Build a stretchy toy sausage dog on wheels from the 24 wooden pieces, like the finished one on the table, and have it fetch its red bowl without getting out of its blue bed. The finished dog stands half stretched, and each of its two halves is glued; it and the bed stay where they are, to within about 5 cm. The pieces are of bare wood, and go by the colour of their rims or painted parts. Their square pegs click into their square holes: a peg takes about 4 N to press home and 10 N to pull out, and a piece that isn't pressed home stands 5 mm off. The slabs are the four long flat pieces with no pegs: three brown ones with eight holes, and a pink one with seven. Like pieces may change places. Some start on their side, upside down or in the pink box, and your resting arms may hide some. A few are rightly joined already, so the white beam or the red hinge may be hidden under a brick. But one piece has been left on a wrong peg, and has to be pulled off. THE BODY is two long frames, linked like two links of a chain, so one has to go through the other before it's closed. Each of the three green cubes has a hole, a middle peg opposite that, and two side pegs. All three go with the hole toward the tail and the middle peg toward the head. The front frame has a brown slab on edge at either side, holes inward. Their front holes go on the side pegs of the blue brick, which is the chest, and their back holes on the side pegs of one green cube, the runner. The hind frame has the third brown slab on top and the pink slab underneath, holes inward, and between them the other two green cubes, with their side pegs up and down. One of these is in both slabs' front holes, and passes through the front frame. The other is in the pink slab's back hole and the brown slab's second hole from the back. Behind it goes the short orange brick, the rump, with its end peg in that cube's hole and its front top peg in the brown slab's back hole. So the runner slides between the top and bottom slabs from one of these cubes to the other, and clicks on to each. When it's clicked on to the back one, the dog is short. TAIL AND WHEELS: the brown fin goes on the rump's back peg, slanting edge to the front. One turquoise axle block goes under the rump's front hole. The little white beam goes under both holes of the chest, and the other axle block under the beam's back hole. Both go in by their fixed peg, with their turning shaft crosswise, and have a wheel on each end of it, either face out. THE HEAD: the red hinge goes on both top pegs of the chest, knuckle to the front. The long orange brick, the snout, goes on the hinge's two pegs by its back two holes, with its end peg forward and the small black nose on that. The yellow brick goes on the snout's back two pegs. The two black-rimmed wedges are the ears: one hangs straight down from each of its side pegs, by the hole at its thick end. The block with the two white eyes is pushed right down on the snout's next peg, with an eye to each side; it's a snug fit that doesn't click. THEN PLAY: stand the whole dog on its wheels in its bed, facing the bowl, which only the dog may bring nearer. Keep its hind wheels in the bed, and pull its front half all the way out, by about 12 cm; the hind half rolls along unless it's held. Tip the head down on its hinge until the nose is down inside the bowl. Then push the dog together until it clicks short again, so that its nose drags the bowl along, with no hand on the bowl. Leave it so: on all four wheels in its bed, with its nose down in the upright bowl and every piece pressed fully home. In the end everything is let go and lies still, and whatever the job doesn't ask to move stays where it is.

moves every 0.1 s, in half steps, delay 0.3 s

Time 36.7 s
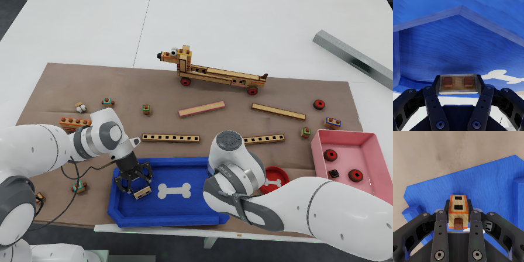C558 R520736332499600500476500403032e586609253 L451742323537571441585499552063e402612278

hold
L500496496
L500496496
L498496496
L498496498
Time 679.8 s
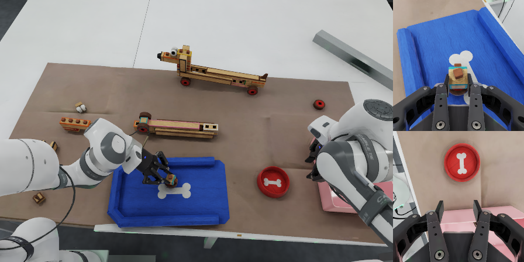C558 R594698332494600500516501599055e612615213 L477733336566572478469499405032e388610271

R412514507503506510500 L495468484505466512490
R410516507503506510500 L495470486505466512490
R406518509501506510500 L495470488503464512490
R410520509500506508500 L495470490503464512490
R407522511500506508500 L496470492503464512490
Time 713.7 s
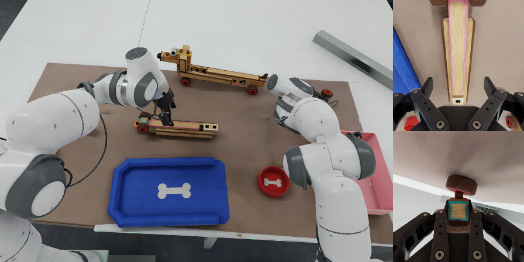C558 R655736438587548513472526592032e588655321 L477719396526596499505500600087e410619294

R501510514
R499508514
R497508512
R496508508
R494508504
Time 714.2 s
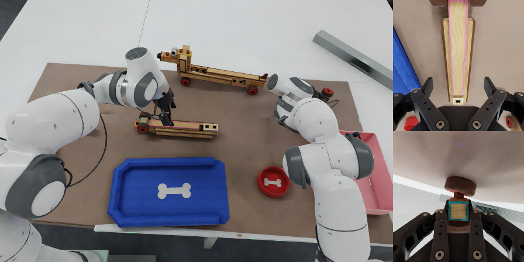C558 R656736440587548513472525593032e589657322 L477719396526596499505500600087e410619294

R496508502496500504490
R494508500496500504490
R494508500496500504490
R494508500496500504490
R494508500496500504490
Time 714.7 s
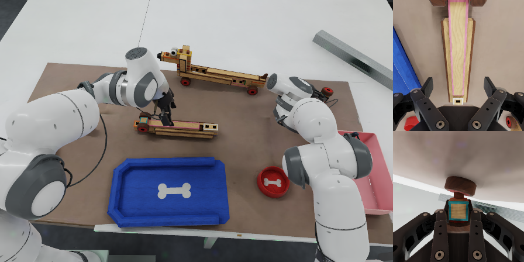C558 R656736441587547514472525593032e589659322 L477719396526596499505500600087e410619294

R494508500496500504490
R496506500504500500490
R500504500514500495490
R498504498523500489490
R496506494529498484490
R493506490525498483490
R493508486521498487490
R493508486517498489490
R493508486518498491490
R495506486516498491490
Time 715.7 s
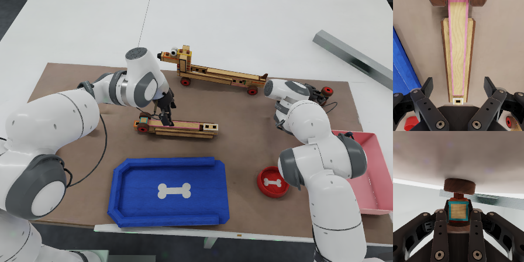C558 R656736442591538519475513596032e586660322 L477719396526596499505500600087e410619294

R495506486516496491490
R495506486514496493490
R495504486512498493490
R495500486512498493490
R495496486510498493490
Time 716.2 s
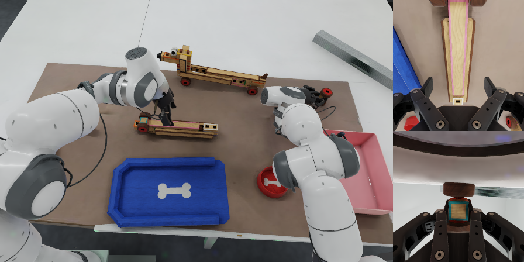C558 R656737442593530522475505597032e583661322 L477719396526596499505500600087e410619294

R495496486508498494490
R497496486
R497496488
R497498488
R497498488
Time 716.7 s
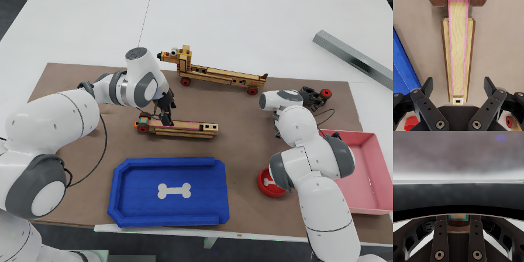C558 R656738441594525525474499597032e580663322 L477719396526596499505500600087e410619294

R497498488
R497498488
R497498488
R497470488 L508528500
R497440488 L516558499
R497440488 L516556499
R485416483506506506490 L518564499
R473398478511514513490 L516562497
R468396472513516515490 L514550495
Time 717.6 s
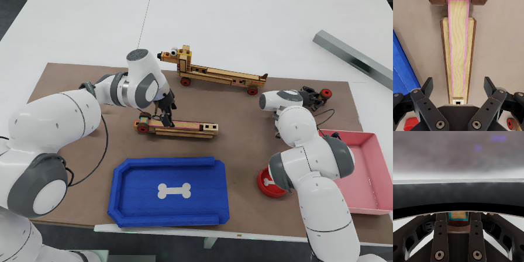C558 R656737441594524525474498597032e580663322 L478720396526596498505501600087e410619295

R448406461515524521490 L512546493
R429422452517528525490 L510542493
R431444452513524521490 L506532494
R421456452515524521490 L504528494
R415466451517526523490 L504524494
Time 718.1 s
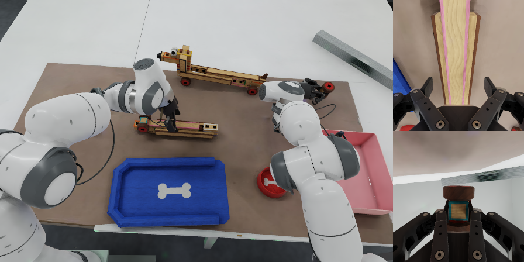C558 R653726442594526523479489597032e579657320 L481731397527596497505501600087e412623300

R419472453517526523490 L502522494
R413472453517526523490 L500516492
R409472451519526525490 L500510492
R415472451517526525490 L498506492
R409472449519526525490 L498504494
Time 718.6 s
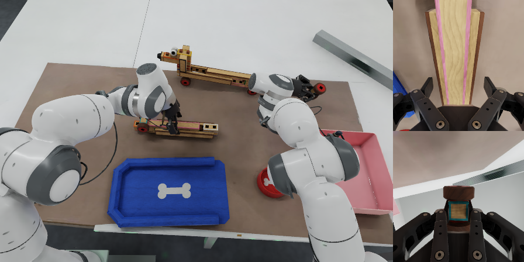C558 R638721436592536513495476597032e576653316 L483737397527596497505502600087e414625303

R407472447519526525490 L496504494
R411472449517526523490 L496504494
R407472449517526525490 L496502492502500502493
R405474449517526525490 L496500494502500502493
R411474451517524525490 L494496494500500502493
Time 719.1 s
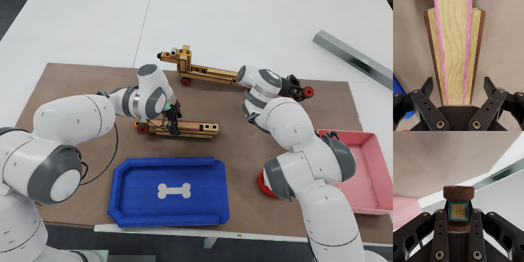C558 R624721432589545507510465593032e572651314 L483737397527596497505501600087e414625303

R409474449517526525490 L494494496500500502460
R405474447518526527490 L494492496500500502460
R409472447515526525490 L496492496500500500460
R405472447515524525490 L496494496500500500460
R403472446517526525490 L498496498500500500460
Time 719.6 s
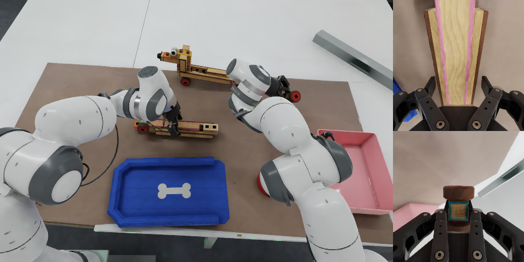C558 R606721427583556502529455584032e569650312 L483738396526596498505500600072e414625303

R407474447515524525490 L500496500500500500460
R405474447515524525490 L500496500
R403472446516526527490 L500496500
R409472447515524525490 L500496500
R405472445515524525490
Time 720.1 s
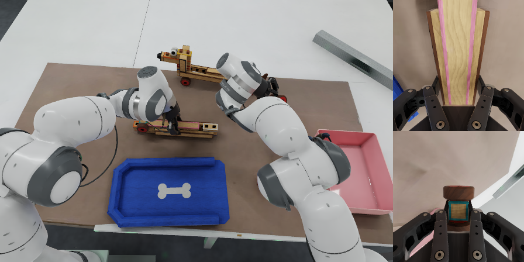C558 R590720422575566499546449573032e566648309 L482738396526597498505500600064e414624302

R403472444516524527490
R407472443515524525490
R404472441515524525490
R402472438516524527490
R408474439513524525490
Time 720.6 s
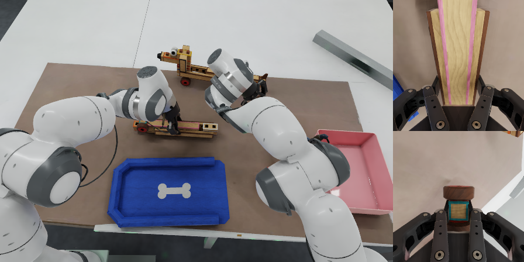C558 R574720417565576499562447558032e564645306 L482738396526597498505500600064e414624302

R408476437513524525490
R406476435514524527490
R412478437513522525490
R410478435516522527490
R406478435516522527490
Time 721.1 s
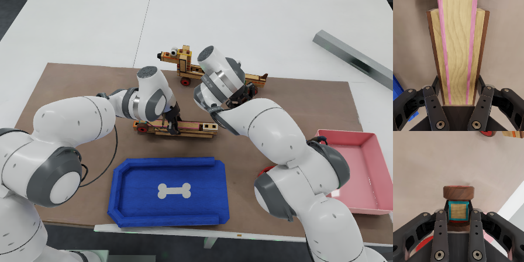C558 R559719414557582501574449544032e562643303 L482738396526597498505500600064e414624302

R412480435514520527490
R410478433514520527490
R408478433516522529490
R414478435514522527490
R412480433516522527490
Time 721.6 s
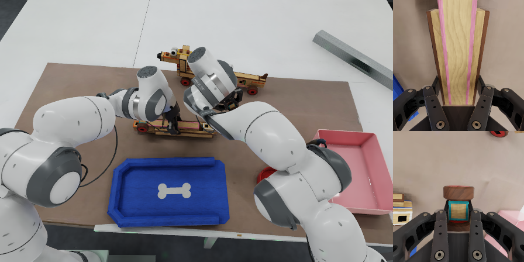C558 R542718409547588505585454526032e561639299 L482738396526597499505500600064e414624302

R414480433514522527490
R418482435514520527490
R432492438511518525490
R449500443507514522490
R463506446505512518490
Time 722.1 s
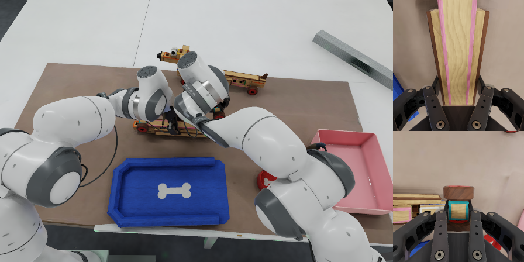C558 R524718404535593512593464507032e559635293 L482738396526597498505500600064e414624302

R471506452503510516490
R481498455501508514490
R487496457497504512490
R494494458497502510490
R496496460494500508490
